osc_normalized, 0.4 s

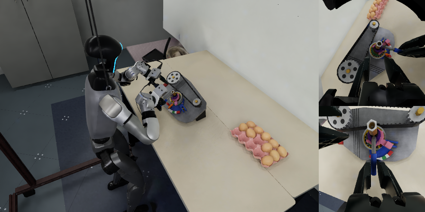R 279 -14 107, 75 32 -57, 28 -95 -15, 12. L 309 44 161, 65 -50 -57, -76 -47 -45, 31. Camera -68 -805 863, 28 68 -67, 93 -38 0

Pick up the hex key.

[0.001, 0.008, -0.018, 0.000, 0.000, 0.000, 1.00, 0.000, 0.000, 0.000, 0.000, 0.000, 0.000, 0.23]
